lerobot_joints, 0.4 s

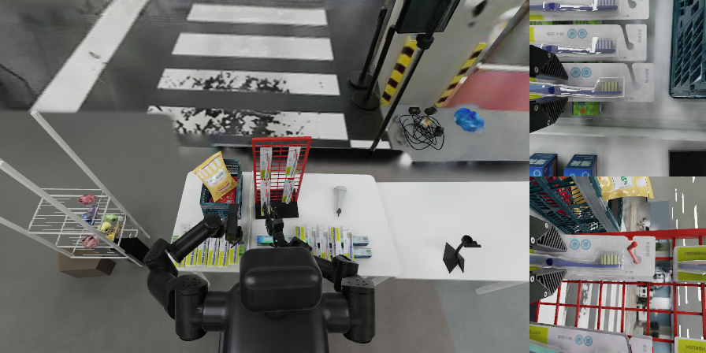R joints -33 -17 79 -67 -42 -26 -41, 559 14 161, 96 25 -13, 25 -97 -2, 21. L joints -40 42 -59 -91 124 45 72, 384 177 75, 8 0 -100, 2 -100 0, 21. Camera -89 33 1429, 54 0 -84, 1 -100 1
{"right_j1.pos": -33.5, "right_j2.pos": -17.4, "right_j3.pos": 79.1, "right_j4.pos": -67.1, "right_j5.pos": -41.7, "right_j6.pos": -25.6, "right_j7.pos": -40.9, "right_grip.pos": 20, "left_j1.pos": -40.1, "left_j2.pos": 41.9, "left_j3.pos": -59.0, "left_j4.pos": -91.3, "left_j5.pos": 124.3, "left_j6.pos": 45.2, "left_j7.pos": 71.9, "left_grip.pos": 20}

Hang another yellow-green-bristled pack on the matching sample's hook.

{"right_j1.pos": -34.7, "right_j2.pos": -9.4, "right_j3.pos": 76.9, "right_j4.pos": -46.6, "right_j5.pos": -41.2, "right_j6.pos": -36.5, "right_j7.pos": -29.7, "right_grip.pos": 13, "left_j1.pos": -40.8, "left_j2.pos": 43.8, "left_j3.pos": -57.6, "left_j4.pos": -95.4, "left_j5.pos": 128.4, "left_j6.pos": 44.9, "left_j7.pos": 75.6, "left_grip.pos": 13}
